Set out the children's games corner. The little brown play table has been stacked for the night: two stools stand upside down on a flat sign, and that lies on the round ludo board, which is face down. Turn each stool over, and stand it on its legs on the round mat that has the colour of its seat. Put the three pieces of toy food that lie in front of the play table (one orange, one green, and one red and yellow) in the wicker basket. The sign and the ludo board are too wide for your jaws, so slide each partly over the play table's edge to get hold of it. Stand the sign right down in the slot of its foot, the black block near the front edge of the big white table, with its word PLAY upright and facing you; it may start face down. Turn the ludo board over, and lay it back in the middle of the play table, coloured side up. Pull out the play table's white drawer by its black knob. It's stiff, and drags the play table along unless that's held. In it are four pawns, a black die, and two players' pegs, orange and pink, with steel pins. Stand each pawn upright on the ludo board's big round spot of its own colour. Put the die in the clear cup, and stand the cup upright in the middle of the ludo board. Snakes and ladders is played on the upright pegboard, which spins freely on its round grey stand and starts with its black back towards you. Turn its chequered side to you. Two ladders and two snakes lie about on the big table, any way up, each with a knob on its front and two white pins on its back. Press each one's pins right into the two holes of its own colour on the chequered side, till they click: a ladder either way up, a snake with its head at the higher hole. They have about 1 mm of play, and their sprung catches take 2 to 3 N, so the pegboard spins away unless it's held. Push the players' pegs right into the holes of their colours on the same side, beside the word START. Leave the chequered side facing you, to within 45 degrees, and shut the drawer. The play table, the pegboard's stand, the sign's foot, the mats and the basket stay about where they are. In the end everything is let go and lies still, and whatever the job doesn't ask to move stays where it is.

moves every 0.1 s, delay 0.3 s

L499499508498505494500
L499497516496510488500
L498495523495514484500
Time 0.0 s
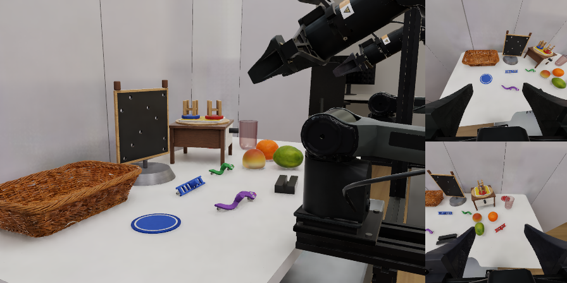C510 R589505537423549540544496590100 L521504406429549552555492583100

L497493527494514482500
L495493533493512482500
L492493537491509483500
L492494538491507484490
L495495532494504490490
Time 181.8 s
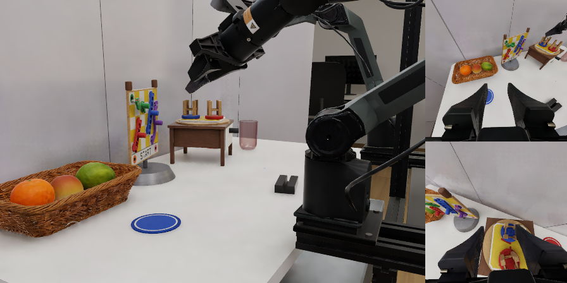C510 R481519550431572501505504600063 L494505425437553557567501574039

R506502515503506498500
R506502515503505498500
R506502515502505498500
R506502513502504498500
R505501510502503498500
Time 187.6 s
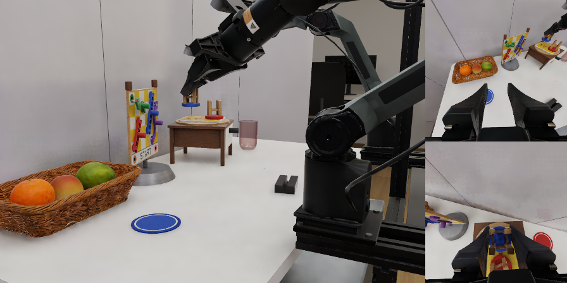C510 R477522559436576512519500598040 L494505425437553557567501574039

R502504462476509493500 L480505511520485494540
R502506461476509492500 L481504513521486495540
R502508461476509492500 L483503515522488495532
R502507461476509492500 L485501517523489494513
R501506461476509493500 L487501519524490493500
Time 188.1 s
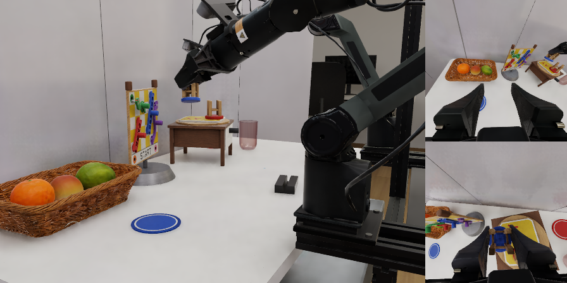C510 R477518548440580502529520594040 L488506428431546556553481582054

R501506461476509493500 L488501519525492493500
R501505461475509492500 L491501520525494493500
R501505461475508492500 L494500523525497493500
R501505460475508492500 L497500525524500493500
R501504460476508492500 L499500525524501493500
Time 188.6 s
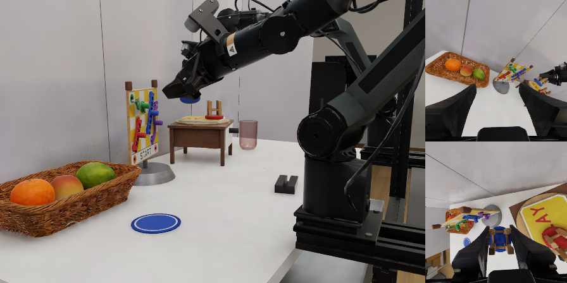C510 R478517531446582483545546577040 L482507435425532557537449577086

R501504460476509492500 L502499526524503492500
R502504460476509492500 L504499525523504491500
R502505460476509492500 L506499525522505490500
R502504461476509492500 L507501524522506489500
R500501462476509493500 L509501523521507488500
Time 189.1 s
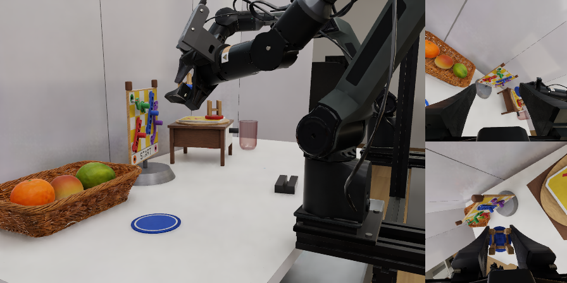C510 R478515518448579466556561556040 L481507444426520565530424558086

R500498463476509494500 L510500523521508488500
R500497463476510494500 L512501522520509487500
R500496463476510494500 L512501521519510487500
R499495463476510494500 L509502514512507491500
R499495463476510494500 L505502508506504495500
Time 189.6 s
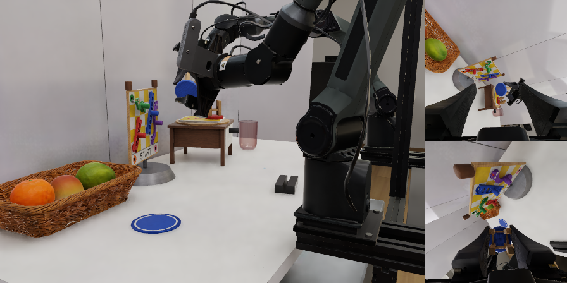C510 R479516501451569447569568525040 L484507454435509575518405527086

R499497476483507496500 L502503503
R499497479485507496500 L501504502
R499497480485507496500 L500504501
R500497479485507496500 L500504501
R500498485489505497500 L500503500
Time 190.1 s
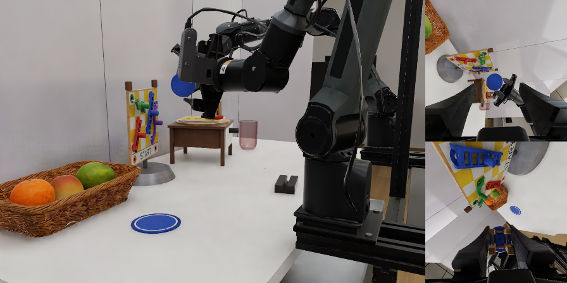C510 R479514488449557436575566498040 L486507458441504581510401512086

R500498488491504497500
R499499490491504497500
R500500490491504497500
R500500490492504497500
R500500490492503498500
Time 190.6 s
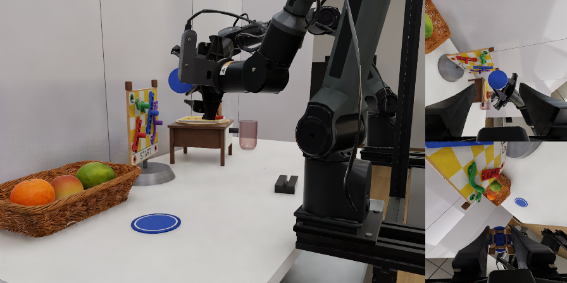C510 R479513481446550432577562485040 L487508459441505581509401512086

R500499490493503498500
R500499491493503498500
R500500494495502499500
R500501497496502499500
hold
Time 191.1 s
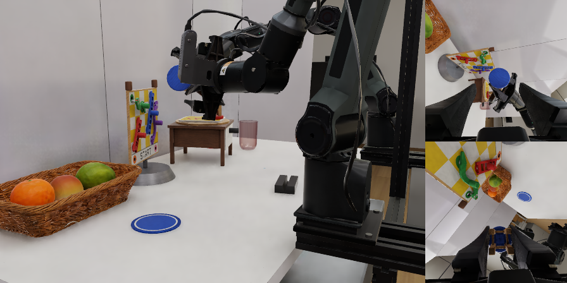C510 R479512477445545430578558476040 L487508459441505581509401512086

hold
hold
hold
hold
hold
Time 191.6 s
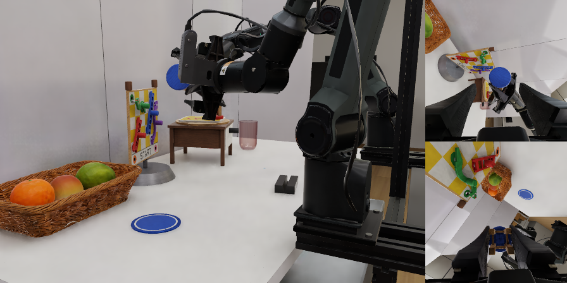C510 R479512476444543429578557473040 L487508459441505581509401512086

hold
hold
hold
hold
hold
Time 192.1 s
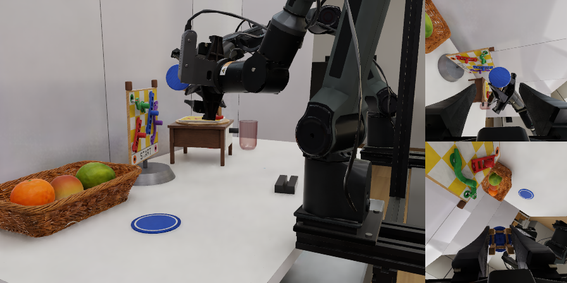C510 R479512476443542429578556472040 L487508459441505581509401512086

L494498508
L488497514
L488496513
L488495513500501500500
L489497513
L489498513
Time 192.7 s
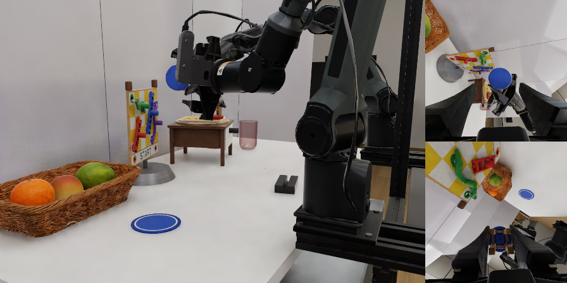C510 R479512476443542429578556472040 L485508461441505581509401512086

L490499511
L491499509
L492499509
L493499507
L493499507
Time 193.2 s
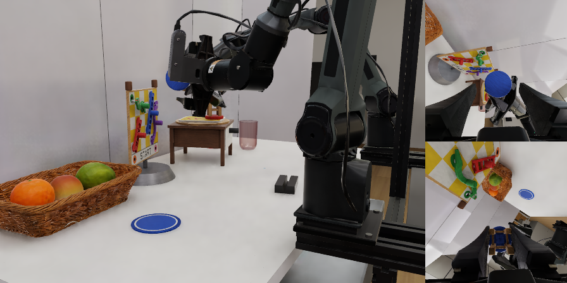C510 R479512476443542429578556472040 L482507466443505582509401512086

L493499507
L494499507
L495499505
L497500503
L498499502
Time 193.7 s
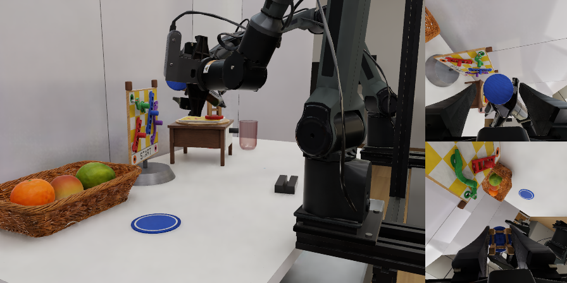C510 R479512476443542429578556472040 L479507468443505582509401512086

L498499502
L498499502499499500495
L498499502499499500495
L498499501499499500490
L499499501500500501490
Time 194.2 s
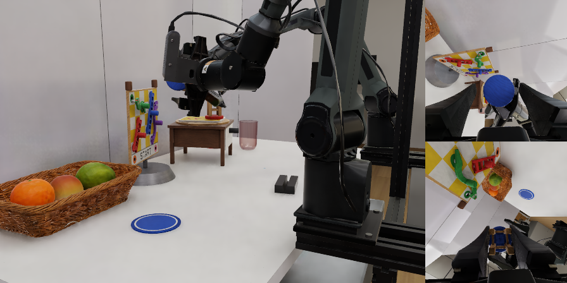C510 R479512476443542429578556472040 L479507469443505582509401513085

L500499500500500501490
L500498500500500501490
L500498500500500500490
L500499500501500500490
L500499500500500500490
